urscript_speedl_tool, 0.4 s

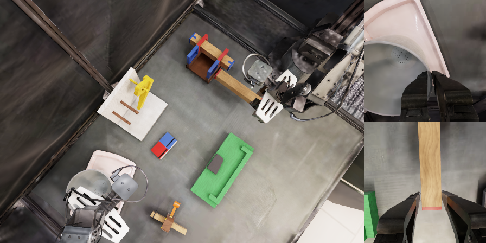R 222 684 194, -28 94 21, 61 0 79, 28. L -202 660 -110, -6 100 6, 76 8 -65, 5. Camera 766, 0 98 18, 100 0 0

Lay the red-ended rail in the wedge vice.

speedl(in_tool([0.001, -0.001, 0.000, 0.00, 0.00, 0.00]), a=5) # right
rq_move(255) # right
speedl(in_tool([0.000, 0.001, 0.000, 0.00, 0.00, -0.02]), a=5) # left
rq_move(126) # left
